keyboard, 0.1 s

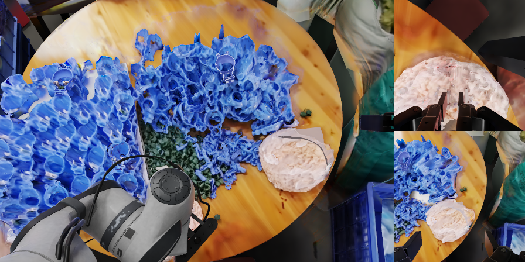R 366 555 295, -3 88 48, 100 2 4, 88. L -69 868 136, -7 100 -6, -68 -9 -73, 19. Camera 965, 0 90 44, 100 0 0

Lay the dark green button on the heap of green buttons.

L> d24 f5 w11 i1 l1 z22
